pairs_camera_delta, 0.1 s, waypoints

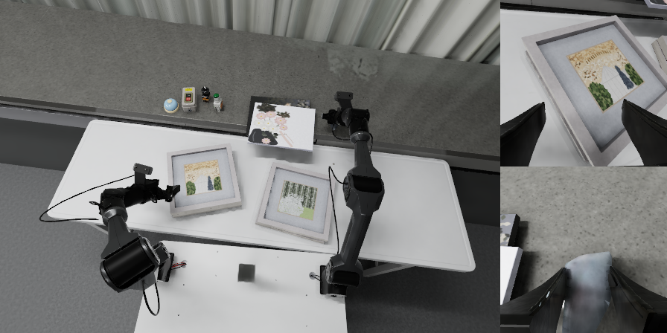R 350 -203 1089, 5 -22 97, 100 9 -3, 39. L -292 67 939, 39 -17 90, 91 21 -36, 85. Camera 1001, 2 -46 -89

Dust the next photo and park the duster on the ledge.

R: position x=+10 y=-8 z=+2 rotation rx=+2.5 ry=+0.3 rz=+0.6 grip=+31 | L: position x=-1 y=-1 z=+0 rotation rx=-0.1 ry=+0.1 rz=+0.2 grip=-1
